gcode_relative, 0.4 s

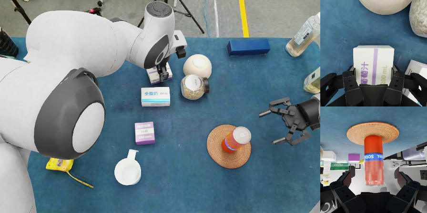R 358 -341 121, -30 88 -36, -95 -32 3, 85. L 607 8 31, 1 0 -100, -94 -35 -1, 55. Camera 134 -4 831, 38 1 -93, 3 -100 0

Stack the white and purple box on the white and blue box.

T1 G91 G1 X0.0 Y0.0 Z0.0 A0.0 B0.0 C0.0 S85.0
T2 G91 G1 X-49.1 Y3.8 Z48.6 A0.0 B0.0 C-8.7 S14.7
